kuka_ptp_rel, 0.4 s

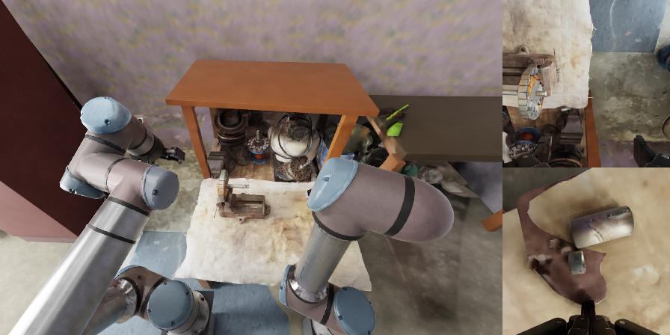R joints 67 -79 129 -140 -89 279, 450 -302 15, 1 1 -100, -86 51 0, 0. L joints 73 -127 112 -103 -80 -16, 372 330 422, 49 2 -87, -3 100 1, 87. Camera -114 20 895, 70 3 -71, 4 -100 -1

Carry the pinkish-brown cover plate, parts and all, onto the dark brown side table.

R: PTP_REL {A1 0.42, A2 0.09, A3 -0.27, A4 0.17, A5 0.00, A6 0.43}
L: GRIP(87.6)
